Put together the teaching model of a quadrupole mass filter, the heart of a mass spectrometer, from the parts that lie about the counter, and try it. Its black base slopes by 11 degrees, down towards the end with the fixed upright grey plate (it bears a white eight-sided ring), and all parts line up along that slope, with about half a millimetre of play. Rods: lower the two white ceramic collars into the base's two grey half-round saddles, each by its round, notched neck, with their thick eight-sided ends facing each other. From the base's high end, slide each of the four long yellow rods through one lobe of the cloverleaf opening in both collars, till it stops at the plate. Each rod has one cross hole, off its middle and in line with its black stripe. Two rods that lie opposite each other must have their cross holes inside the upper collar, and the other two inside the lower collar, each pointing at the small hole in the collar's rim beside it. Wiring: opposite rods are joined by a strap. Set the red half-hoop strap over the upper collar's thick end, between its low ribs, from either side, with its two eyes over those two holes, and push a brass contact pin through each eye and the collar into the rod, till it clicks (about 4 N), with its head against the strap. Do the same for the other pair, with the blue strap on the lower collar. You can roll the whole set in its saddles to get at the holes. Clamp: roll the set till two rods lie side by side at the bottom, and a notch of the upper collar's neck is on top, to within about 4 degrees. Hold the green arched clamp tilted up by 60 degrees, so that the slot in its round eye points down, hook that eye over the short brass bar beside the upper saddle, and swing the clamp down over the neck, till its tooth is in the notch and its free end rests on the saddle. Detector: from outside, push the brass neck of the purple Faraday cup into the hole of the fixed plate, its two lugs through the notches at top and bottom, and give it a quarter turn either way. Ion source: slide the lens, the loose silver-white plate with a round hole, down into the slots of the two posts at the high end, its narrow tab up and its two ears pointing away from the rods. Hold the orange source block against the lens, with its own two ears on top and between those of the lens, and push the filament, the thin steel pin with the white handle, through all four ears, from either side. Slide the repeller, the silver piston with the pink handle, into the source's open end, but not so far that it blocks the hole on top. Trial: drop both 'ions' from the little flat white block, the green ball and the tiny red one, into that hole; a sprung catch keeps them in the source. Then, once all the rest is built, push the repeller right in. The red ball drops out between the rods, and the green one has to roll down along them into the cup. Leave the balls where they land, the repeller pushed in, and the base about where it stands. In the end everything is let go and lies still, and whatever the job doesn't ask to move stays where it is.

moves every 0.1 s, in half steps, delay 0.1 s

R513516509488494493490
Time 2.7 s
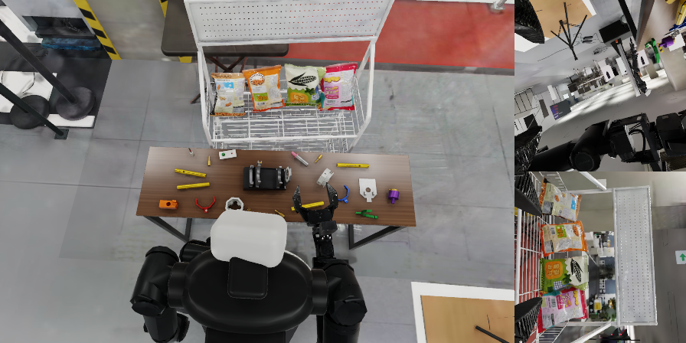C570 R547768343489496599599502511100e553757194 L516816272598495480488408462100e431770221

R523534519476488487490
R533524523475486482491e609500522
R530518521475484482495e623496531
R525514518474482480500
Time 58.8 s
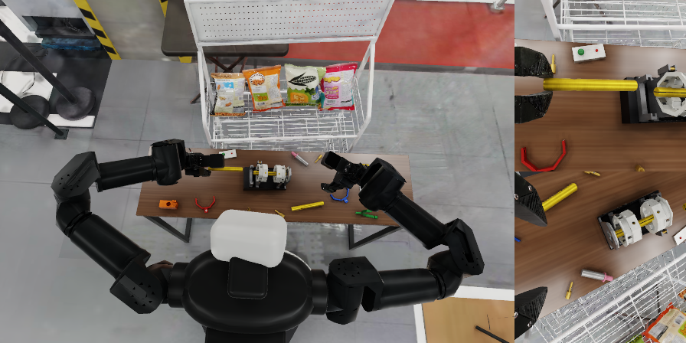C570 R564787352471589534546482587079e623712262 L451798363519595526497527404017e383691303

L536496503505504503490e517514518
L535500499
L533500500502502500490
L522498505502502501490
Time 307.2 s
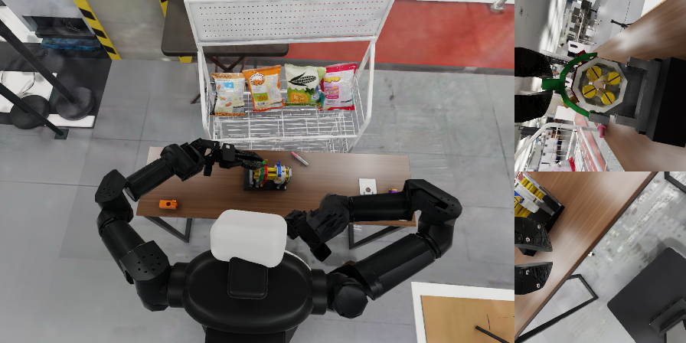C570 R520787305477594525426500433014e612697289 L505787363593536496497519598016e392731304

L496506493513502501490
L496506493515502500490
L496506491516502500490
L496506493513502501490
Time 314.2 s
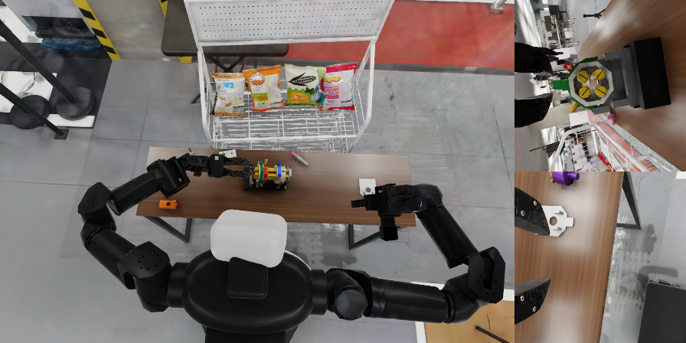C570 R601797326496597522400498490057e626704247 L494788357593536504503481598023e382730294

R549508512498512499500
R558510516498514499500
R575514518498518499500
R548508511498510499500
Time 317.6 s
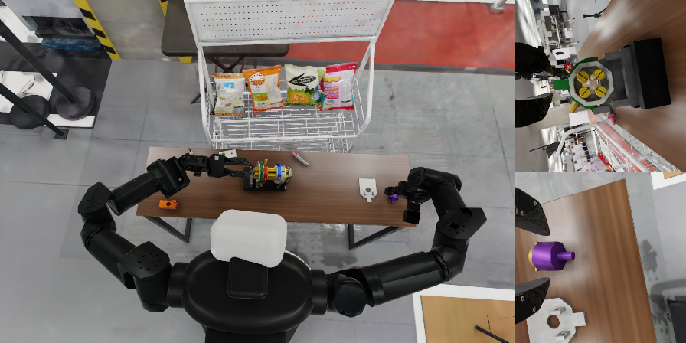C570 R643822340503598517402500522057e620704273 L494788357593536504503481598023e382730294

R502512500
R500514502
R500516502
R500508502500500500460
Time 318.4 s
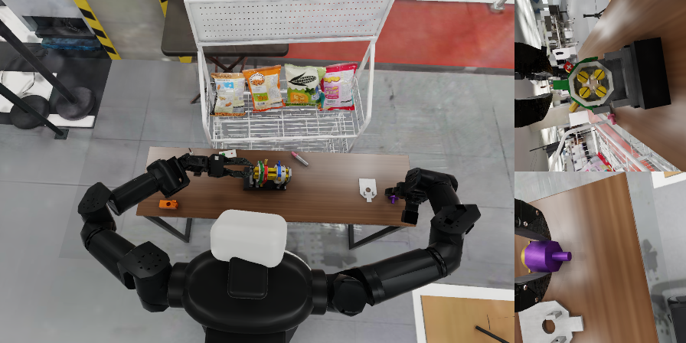C570 R643825341503598517402499522041e619705275 L494788357593536504503481598023e382730294

R500500500500500498460
hold
hold
hold
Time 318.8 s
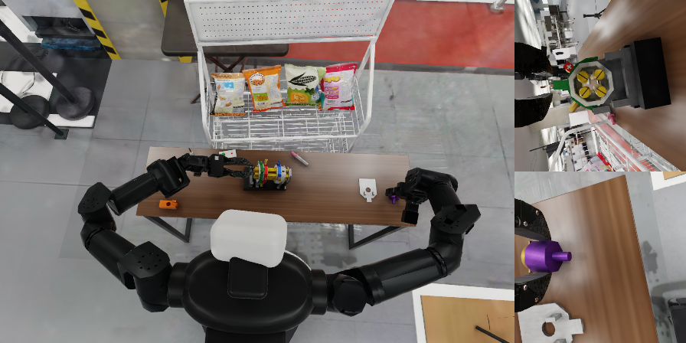C570 R643825341504598517403500523041e619705275 L494788357593536504503481598023e382730294

hold
hold
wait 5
R496472501503498497490
R494444501507494494490
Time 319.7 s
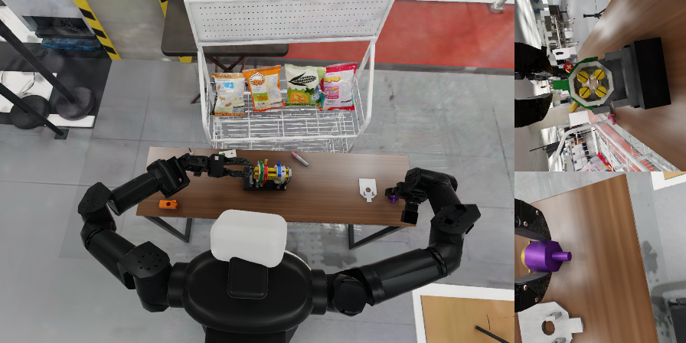C570 R643824340505598517402501522041e620705274 L494788357593536504503481598023e382730294

R469432514515486488490
R438436524522480482490
R418452525522476482490
R418466527522476482490
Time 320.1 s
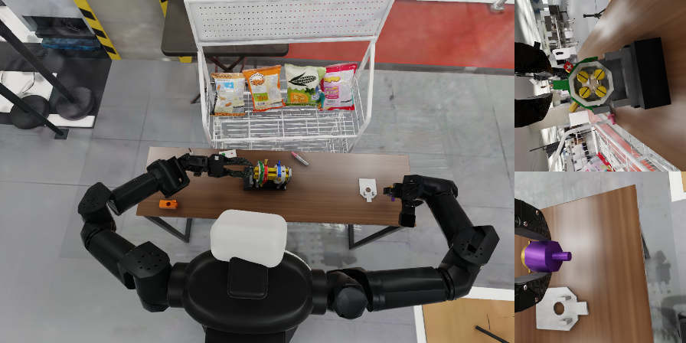C570 R637813342513595528401510513041e624703260 L494788357593536504503481598023e382730294

R447482518514484488490
R450488513513484486490
R447484518519482479490
R427490512522478480490
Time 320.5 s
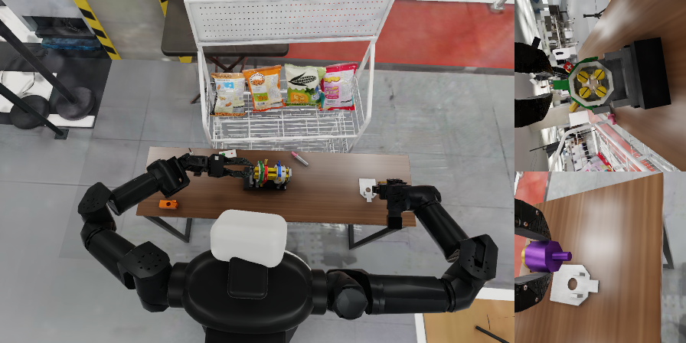C570 R625809346520589541402521502041e625705253 L494788357593536504503481598023e382730294

R428496510522476480490
R432498509519476479490
R432500509519478479490
R434500508519478479490
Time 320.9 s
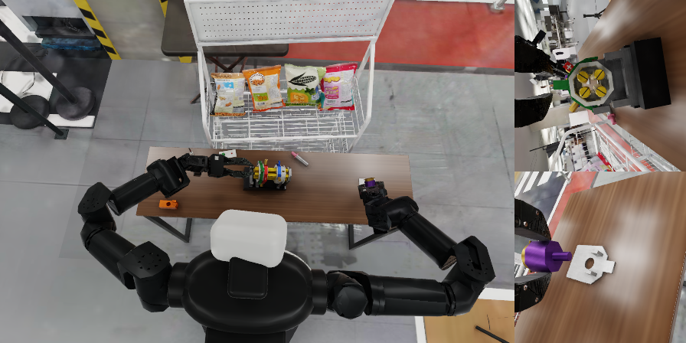C570 R610806350526575561409539491041e625706252 L494788357593536504503481598023e382730294

R436504506519476479490
R438506507519476479490
R437506506519478479490
R437506506519478479490
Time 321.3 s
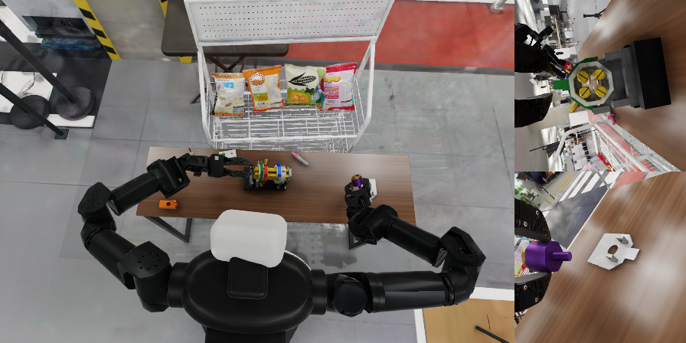C570 R600806352527562574417554485041e624707258 L494788357593536504503481598023e382730294

R437508506519478479490
R440510507519478477490
R444510508519478477490
R449510511519478477490
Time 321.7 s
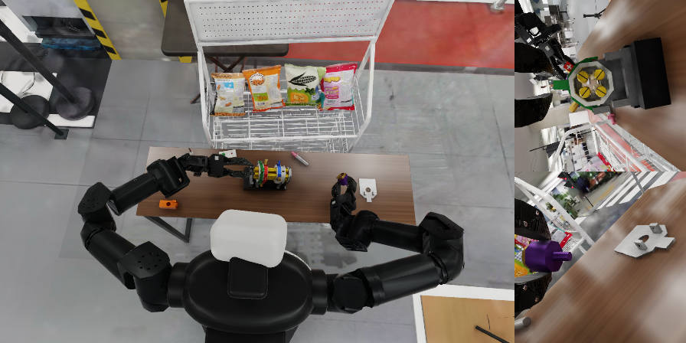C570 R586806354522546586429568482041e620711271 L494788357593536504503481598023e382730294

R449510511519478477490e462526571
R445508512521478476490e456532571
R443508512521478476490
R443512512521478476490
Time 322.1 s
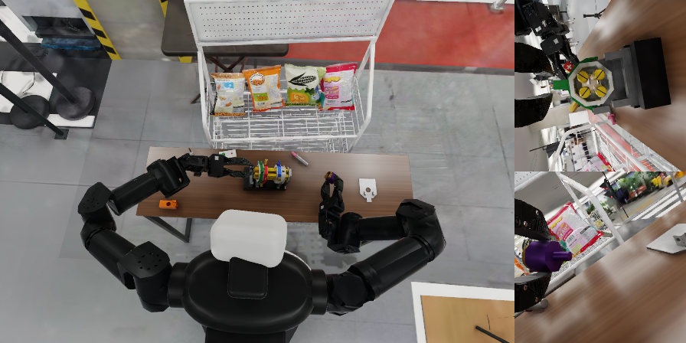C570 R573806357513530595444581483041e613717285 L494788357593536504503481598023e382730294

R442510515523478476490
R438510516523478476490
R434510515523478476490
R461506510513488484490
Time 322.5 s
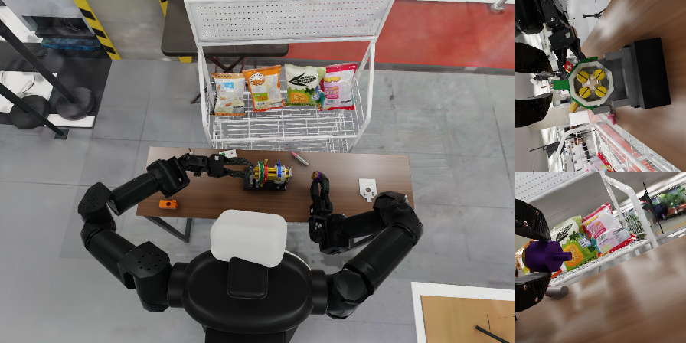C570 R560808359501513599461591488041e603725294 L494788357593536504503481598023e382730294

R464508511511490487490e478534503
R456506513516488483490e474540503
R451508510515488486490
R461506510512490489490
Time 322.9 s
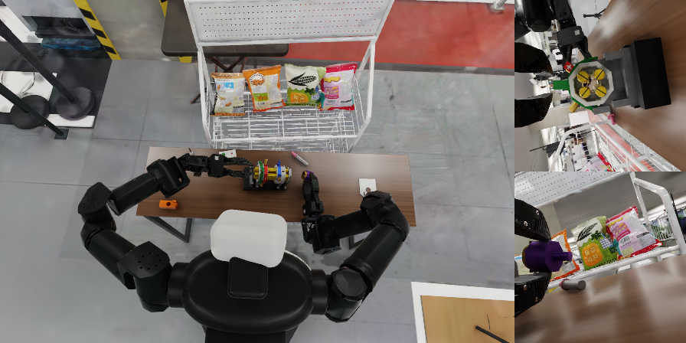C570 R550810360493505600471596493041e597732296 L494788357593536504503481598023e382730294

R471506509510492491490
R477504508509494494490e491524490
R483504506507496494490e498524486
R489504505505498495490
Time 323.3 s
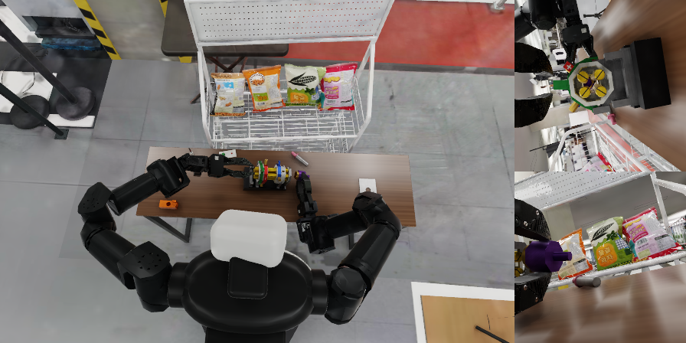C570 R543811361487500599476597497041e593737297 L494788357593536504503481598023e382730294

R489502507505498495490
R487500507505496497490
R489500505505496497490e499516488
R489502505505498495490e502518485
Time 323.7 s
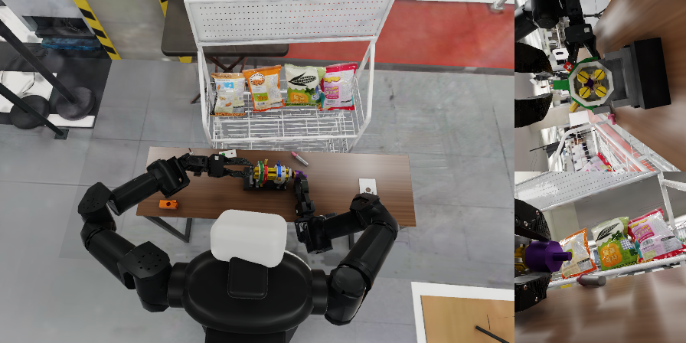C570 R540812362484498599479598499041e591739296 L494788357593536504503481598023e382730294

R499502502
R501498504
R503498503
R503498503
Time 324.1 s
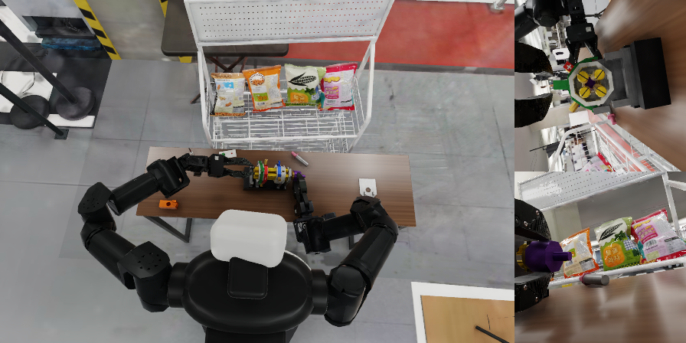C570 R539812362484497599480598499041e592741295 L494788357593536504503481598023e382730294

R503498503
R503498503
R503498505
R503498503
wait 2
R496498501
R492498502
R490498502
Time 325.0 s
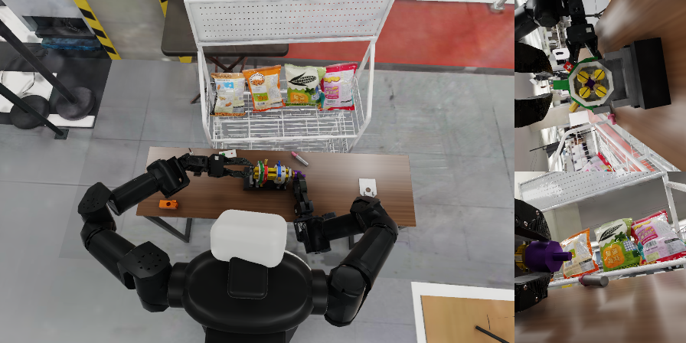C570 R539812362484497599481598500041e591741295 L494788357593536504503481598023e382730294

R492498502
R494498500e509510485
R494498500e510510483
R497500497
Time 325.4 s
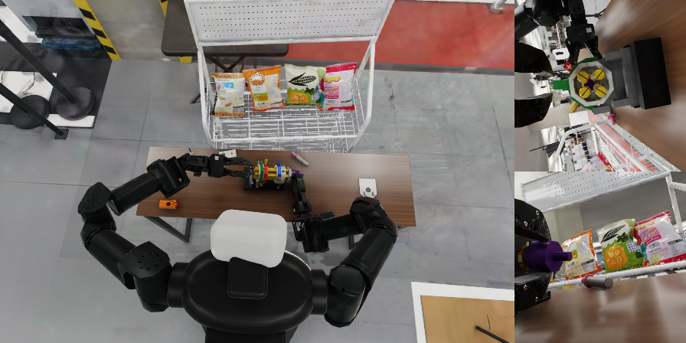C570 R538811363484496599481598501041e591742294 L494788357593536504503481598023e382730294

R493498498
R493498498
R493500498
R491500498
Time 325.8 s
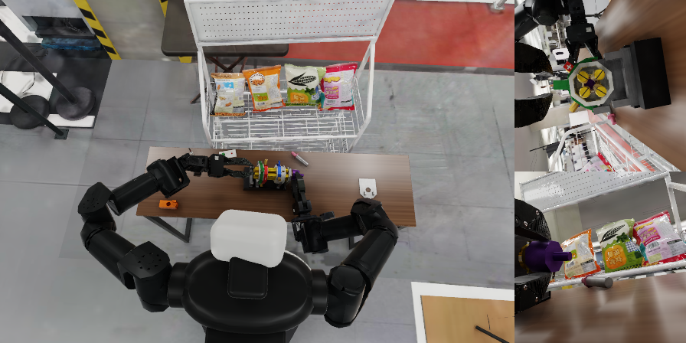C570 R537811363484496599481598501041e592743293 L494788357593536504503481598023e382730294

R489498499e505510488
R487498499e505510486
R487496497
R500500500500500500490
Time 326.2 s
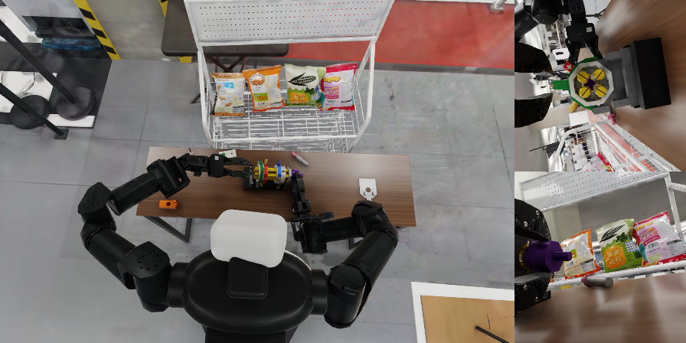C570 R537811363485497599482598501041e592744291 L494788357593536504503481598023e382730294

hold
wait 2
R498500499
R495500497500498502490
R495500497501496504490
